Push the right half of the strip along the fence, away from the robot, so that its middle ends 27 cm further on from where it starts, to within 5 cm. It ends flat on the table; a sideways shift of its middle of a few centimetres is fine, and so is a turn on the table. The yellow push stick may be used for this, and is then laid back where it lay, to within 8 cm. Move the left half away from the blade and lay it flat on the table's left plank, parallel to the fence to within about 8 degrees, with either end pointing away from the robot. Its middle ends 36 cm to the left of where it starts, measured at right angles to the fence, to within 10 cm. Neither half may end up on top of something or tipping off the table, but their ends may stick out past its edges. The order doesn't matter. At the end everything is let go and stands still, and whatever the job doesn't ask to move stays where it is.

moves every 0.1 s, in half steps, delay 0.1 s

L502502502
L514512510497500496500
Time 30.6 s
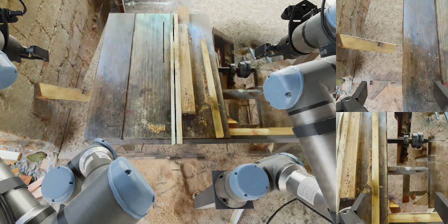C562 R587629370501587549600499500088 L387632368497588547600501505088

L530526519497502492500
L548542530494502489500
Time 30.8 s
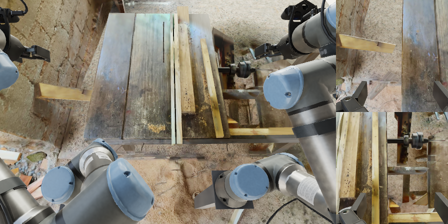C562 R587629370501587549600499500088 L388633369498588547600500505088

L563554535492502487500
L585566539487502486500
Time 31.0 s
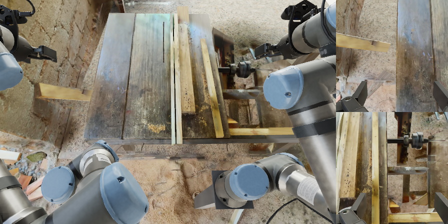C562 R587629370501587549600499500088 L393637371501589545600497504088

L603578540485504484500
L625590536481504485500
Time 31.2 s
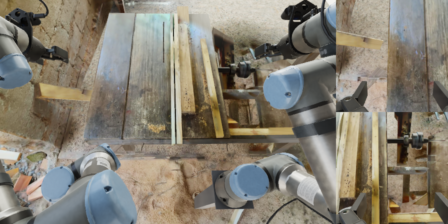C562 R587629370501587549600499500088 L401643375506591541600492503088

L642600529479504486500
L661608515477504488500
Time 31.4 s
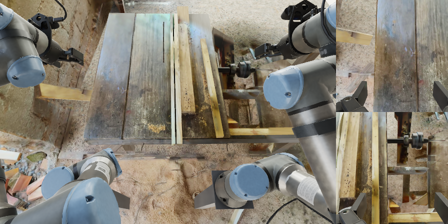C562 R587629370501587549600499500088 L412651378511593536599488503088

L673614499478504492500
L683620479477504496500
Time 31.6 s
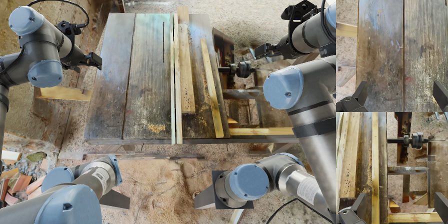C562 R587629370501587549600499500088 L427661380515595529599484502088

L687624457475502498500
L687626433476502502500
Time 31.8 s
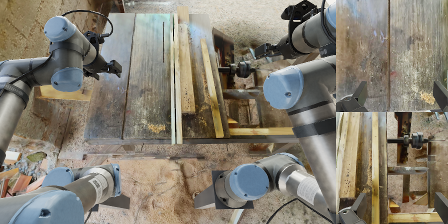C562 R587629370501587549600499500088 L444672377516596522599483502088

L679624412478502504500
L668622394481504508500
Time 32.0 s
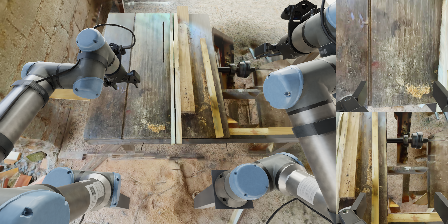C562 R587629370501587549600499500088 L461684371515598514599484503088

L651616379483502509500
L633610370486502513500
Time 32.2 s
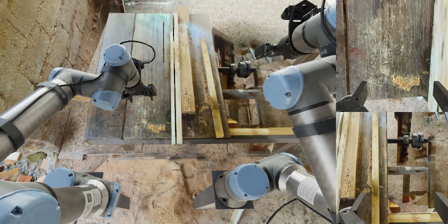C562 R587629370501587549600499500088 L476695361513599508599486503088

L610602366488502512500
L590592368492502512500
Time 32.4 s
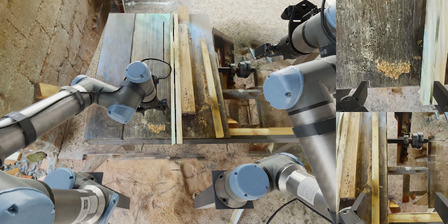C562 R587629370501587549600499500088 L488704349509599504600490503088

L569582376494502511500
L553568391498502511500
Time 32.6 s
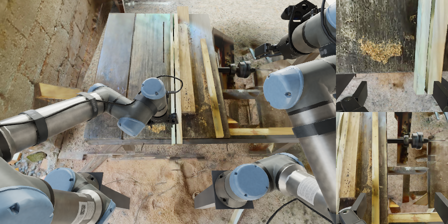C562 R587629370501587549600499500088 L495713337506600501600494502088

L538556410498502511500
L524540433499502506500
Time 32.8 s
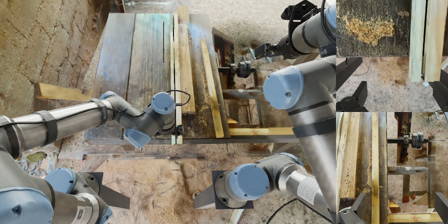C562 R587629370501587549600499500088 L500719328502600500600498501088

L512524457
L505510481
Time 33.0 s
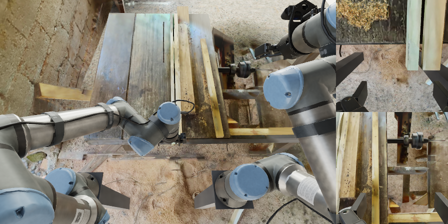C562 R587629370501587549600499500088 L502722322500600500600500501088

L503504495
hold
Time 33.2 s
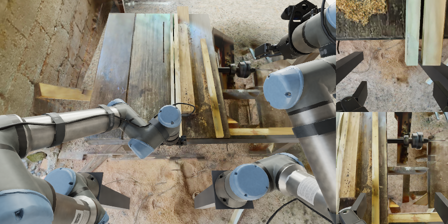C562 R587629370501587549600499500088 L502723320500600500600500501088

hold
hold
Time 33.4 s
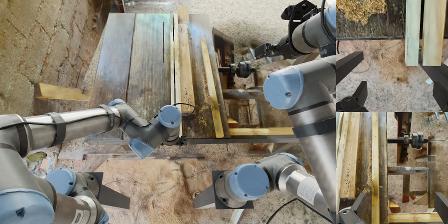C562 R587629370501587549600499500088 L502723320500600500600500501088

hold
L500510502
L498522502
L496532503
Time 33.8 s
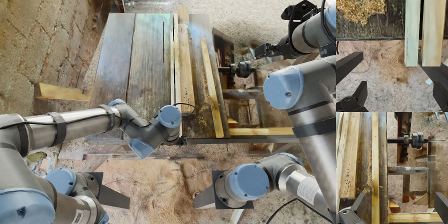C562 R587629370501587549600499500088 L503724321500600500600500501088

L494534503
L496534503
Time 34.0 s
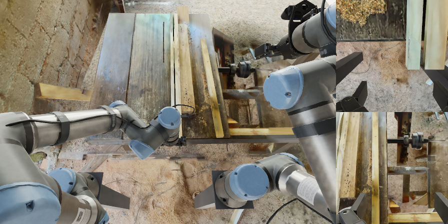C562 R587629370501587549600499500087 L502727321500600500600500501088

L497534505
L496526513
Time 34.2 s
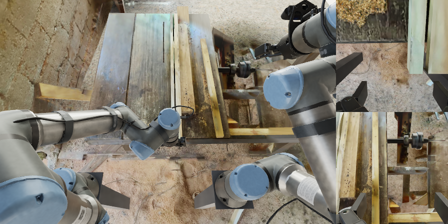C562 R587629370501587549600499500087 L502730321500600500600500501088

L496518523
L497508529
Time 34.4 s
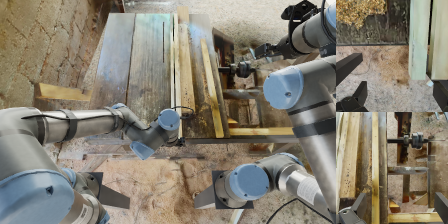C562 R587629370501587549600499500087 L502732322500600500600500501088

L500502533
L500498535
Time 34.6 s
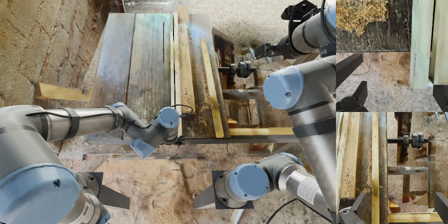C562 R587629370501587549600499500087 L502733325500600500600500501088

L500500533
L500500533
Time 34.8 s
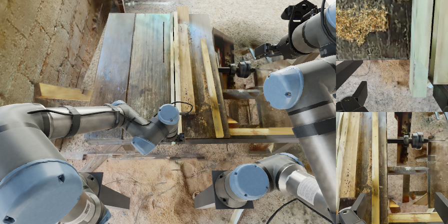C562 R587629370501587549600499500087 L502733328500600500600500501088

L500500533
L500498535
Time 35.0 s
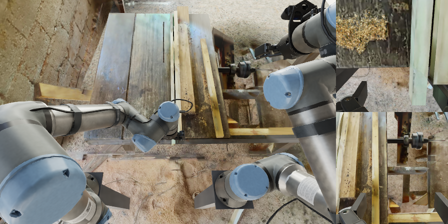C562 R587629370501587549600499500087 L502733331500600500600500501088

L500500535
L498500535
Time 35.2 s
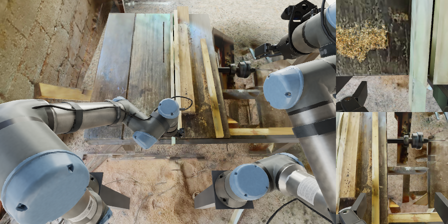C562 R587629370501587549600499500087 L502733334500600500600500501088

L498500533
L498500533
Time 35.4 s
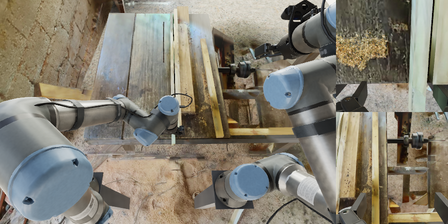C562 R587629370501587549600499500087 L502733337500600500600500501088

L500500533
L500500535
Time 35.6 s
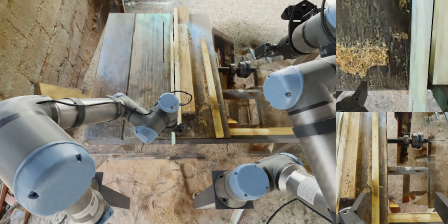C562 R587629370501587549600499500087 L502733340500600500600500501088

L500500535
L500500535
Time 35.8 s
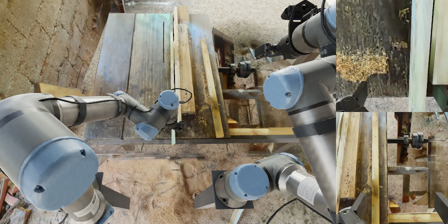C562 R587629370501587549600499500087 L502733343500600500600500501088

L498500533
L498500533
